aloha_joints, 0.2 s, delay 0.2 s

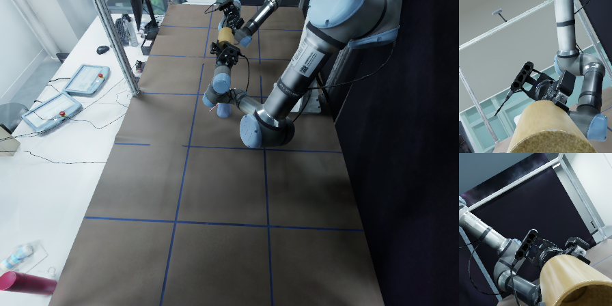R joints 39 -66 86 31 115 58, 396 -103 344, 2 100 0, 87 -1 -50, 7. L joints -36 -131 -71 -209 -113 1, 430 -17 327, 0 -100 0, -89 0 -45, 83. Camera 372 1118 1010, 2 -57 -82, -100 -3 1
[-0.628, -2.287, -1.234, -3.656, -1.977, 0.013, 0.95, 0.675, -1.153, 1.497, 0.541, 2.004, 1.010, 0.08]

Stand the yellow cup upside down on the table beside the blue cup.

[-0.628, -2.286, -1.235, -3.653, -1.977, 0.014, 0.49, 0.675, -1.153, 1.497, 0.542, 2.004, 1.010, 0.41]
